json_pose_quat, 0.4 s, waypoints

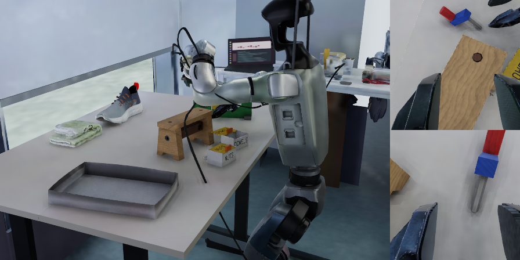R 330 -155 69, 72 26 -65, 30 -95 -4, 40. L 322 8 213, 30 -66 -69, -94 -31 -11, 33. Camera -339 1240 549, 45 -83 -33, -88 -47 0
{"right": {"position": [0.330, -0.155, 0.069], "rotation": [0.083, -0.898, -0.131, -0.412], "gripper": 0.040}, "left": {"position": [0.322, 0.008, 0.213], "rotation": [0.186, 0.732, -0.555, 0.349], "gripper": 0.033}}

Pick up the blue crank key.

{"right": {"position": [0.367, -0.155, 0.065], "rotation": [0.009, -0.921, -0.008, -0.389]}, "left": {"position": [0.322, 0.007, 0.213], "rotation": [0.186, 0.732, -0.556, 0.348], "gripper": 0.034}}
